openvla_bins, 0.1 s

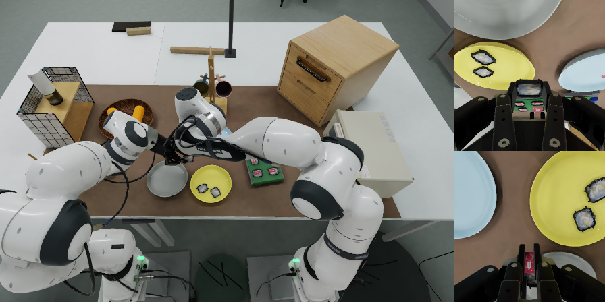R -118 5 1056, 1 52 85, 3 85 -52, 13. L -181 28 1066, 63 40 67, -3 -85 53, 37. Camera 1037, 2 -53 -85

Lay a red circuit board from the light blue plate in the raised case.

127 129 128 128 128 128 0 128 128 128 128 128 128 1
